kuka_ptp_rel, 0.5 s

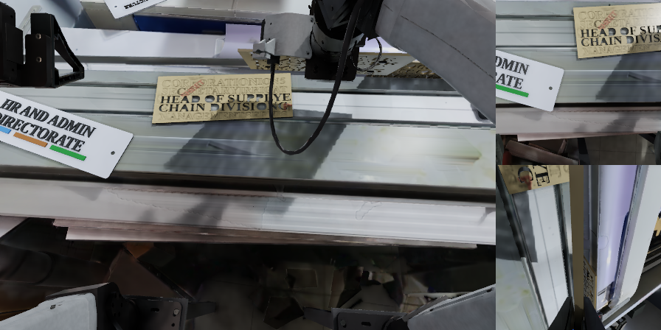R joints 27 100 94 -56 21 -64, 405 -95 206, 55 -13 -83, 83 -4 55, 7. L joints 12 76 99 -85 7 10, 272 269 308, 47 -2 -88, 0 -100 2, 98. Camera 48 -1 551, 42 6 -91, 6 -100 -4

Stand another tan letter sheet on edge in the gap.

R: PTP_REL {A1 -3.67, A2 16.85, A3 20.82, A4 -7.44, A5 -3.17, A6 -2.57}
R: GRIP(0.0)
